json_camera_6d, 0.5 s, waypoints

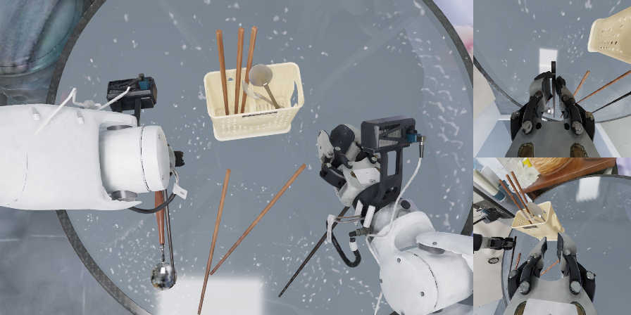R 135 -31 803, -41 -73 54, 88 -15 46, 19. L -123 5 886, 4 -1 100, 99 -11 -4, 6. Camera 943, 0 -22 -97
{"right": {"position": [0.135, -0.031, 0.803], "rotation": [0.254, -0.663, -0.704, 0.877, -0.150, 0.457], "gripper": 0.019}, "left": {"position": [-0.123, 0.005, 0.886], "rotation": [-0.113, -0.994, -0.003, 0.993, -0.113, -0.042], "gripper": 0.006}}

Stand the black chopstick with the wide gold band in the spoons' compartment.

{"right": {"position": [0.163, 0.035, 0.841], "rotation": [0.375, -0.854, -0.360, 0.910, 0.267, 0.316], "gripper": 0.019}, "left": {"position": [-0.048, -0.066, 0.724], "rotation": [0.025, -0.871, -0.491, 0.963, 0.153, -0.221], "gripper": 0.000}}
